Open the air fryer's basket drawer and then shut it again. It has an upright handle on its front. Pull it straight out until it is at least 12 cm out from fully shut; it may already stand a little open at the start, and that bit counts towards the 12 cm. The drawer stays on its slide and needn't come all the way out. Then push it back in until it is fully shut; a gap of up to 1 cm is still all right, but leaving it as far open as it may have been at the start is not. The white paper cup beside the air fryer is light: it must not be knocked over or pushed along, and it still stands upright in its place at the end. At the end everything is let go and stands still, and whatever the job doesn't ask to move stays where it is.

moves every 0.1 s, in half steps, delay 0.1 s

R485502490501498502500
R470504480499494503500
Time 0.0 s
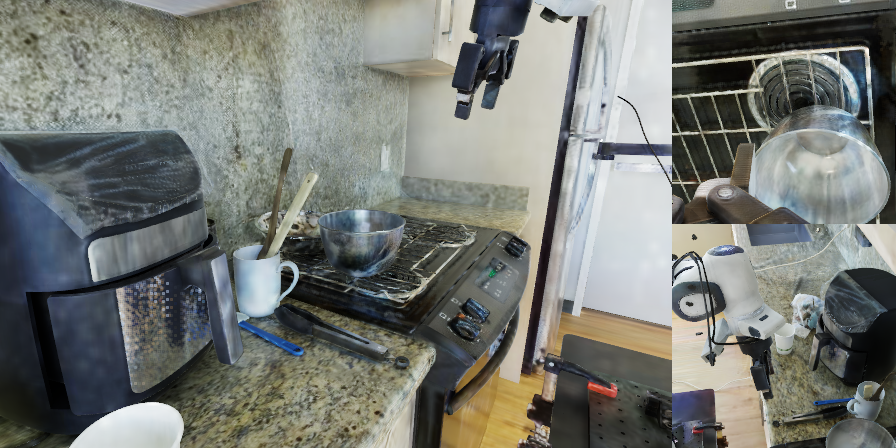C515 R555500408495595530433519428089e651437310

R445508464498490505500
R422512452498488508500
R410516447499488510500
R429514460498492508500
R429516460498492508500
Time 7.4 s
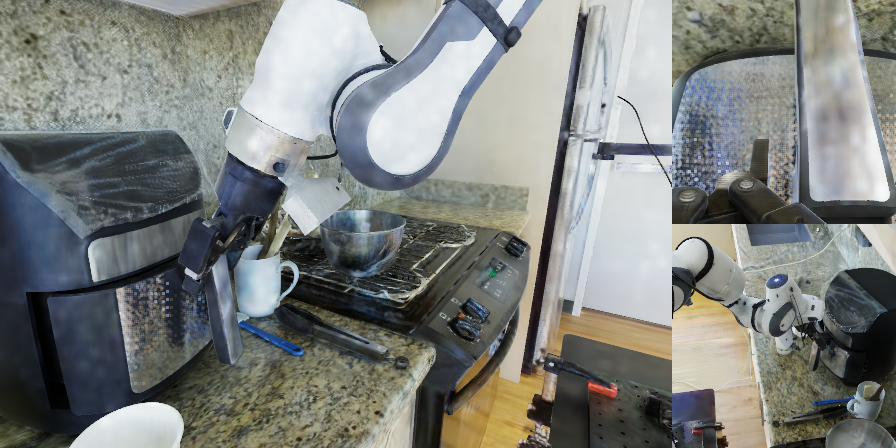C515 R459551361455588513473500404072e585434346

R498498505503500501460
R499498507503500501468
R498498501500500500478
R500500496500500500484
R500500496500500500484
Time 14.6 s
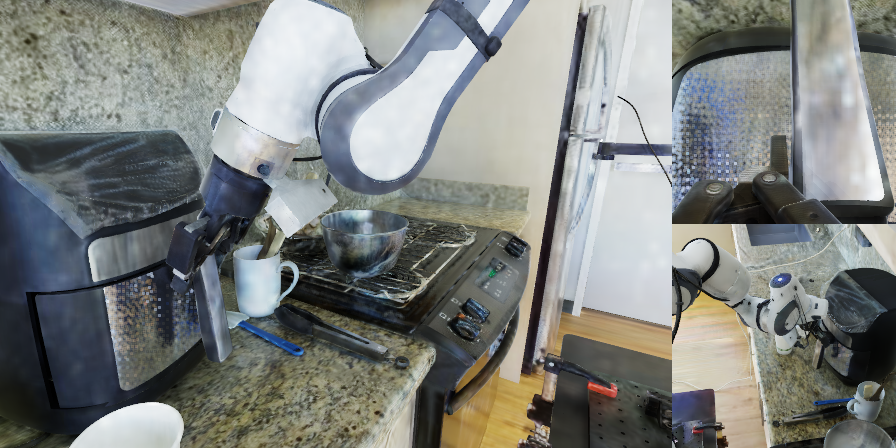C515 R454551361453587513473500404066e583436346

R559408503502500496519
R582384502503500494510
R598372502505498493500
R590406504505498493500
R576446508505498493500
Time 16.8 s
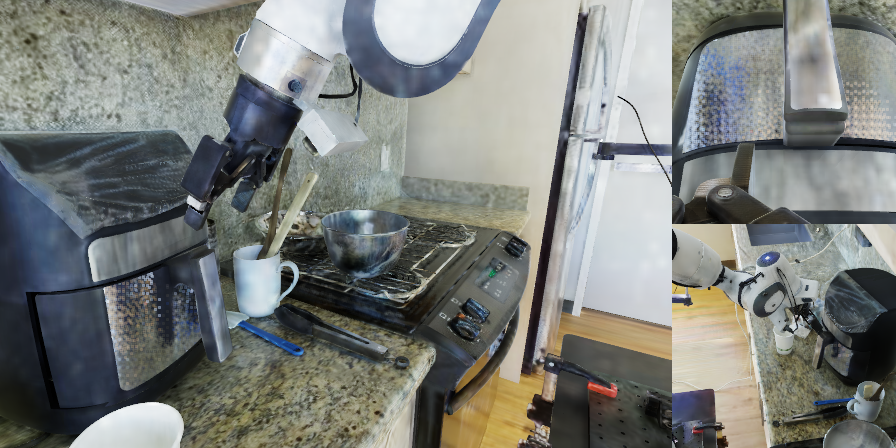C515 R463531358453587513472499404089e600429339

R521496509
R521496509
R521496509
R521496509
R521496509
R518496508
R515498506
R508498502
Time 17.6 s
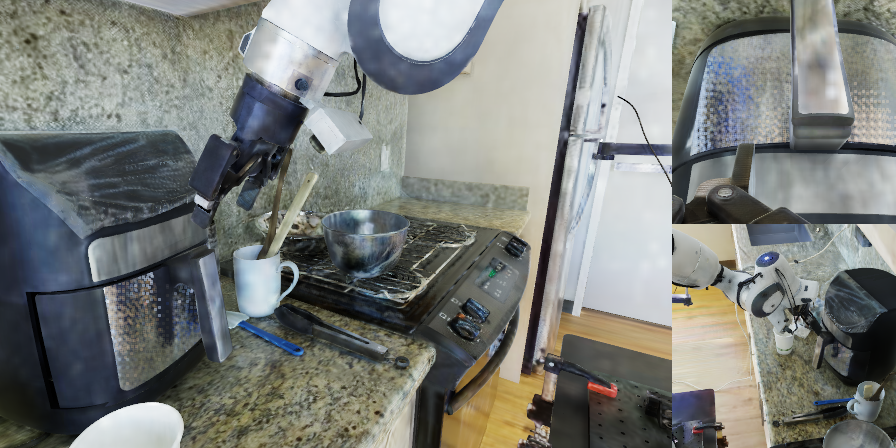C515 R465530359453587513473500404089e601428338

R504500500
hold
hold
hold
hold
hold
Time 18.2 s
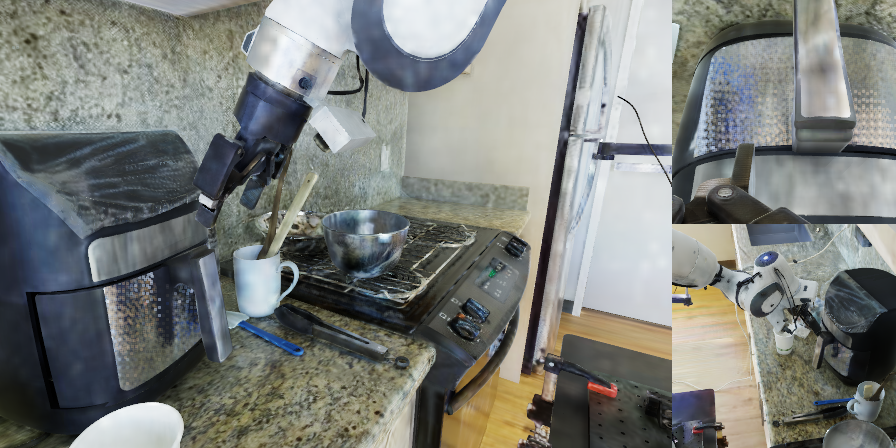C515 R466530359454588513473500404089e602428338

hold
hold
hold
hold
hold
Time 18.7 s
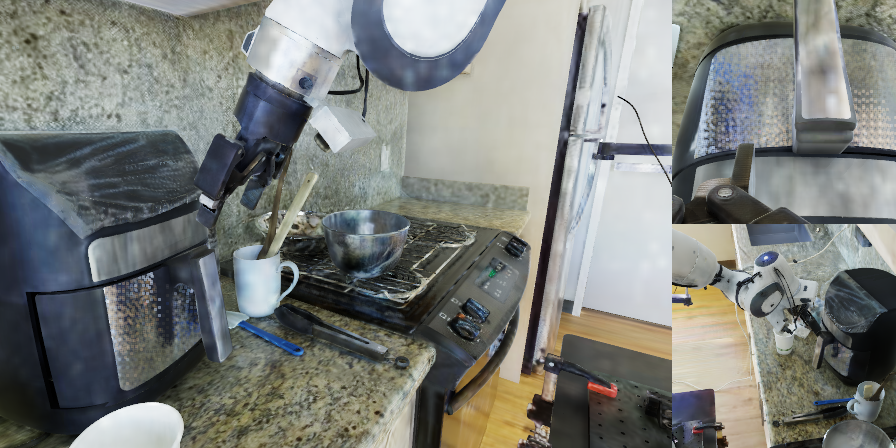C515 R466530359454588513473500404089e602428338

hold
hold
hold
hold
hold
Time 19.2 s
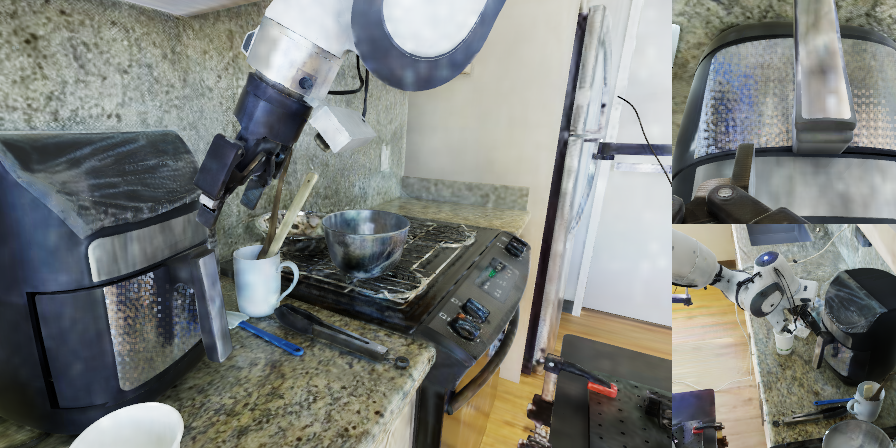C515 R466530359454588513473500404089e602428338

hold
hold
hold
hold
hold
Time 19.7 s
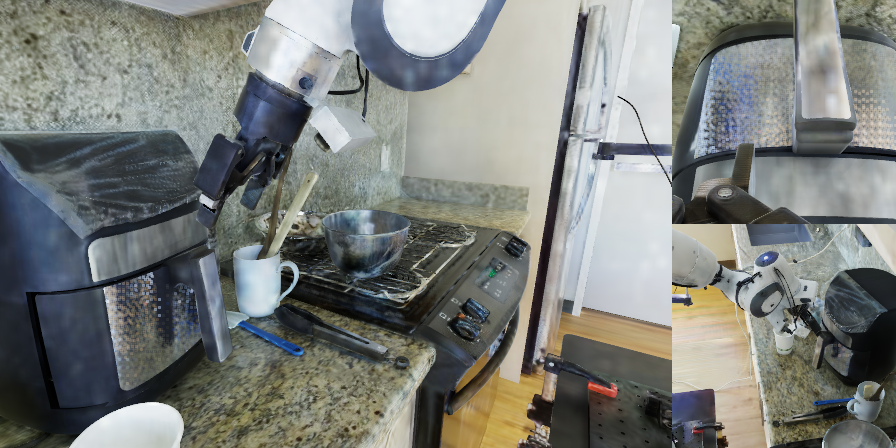C515 R466530359454588513473500404089e602428338

done
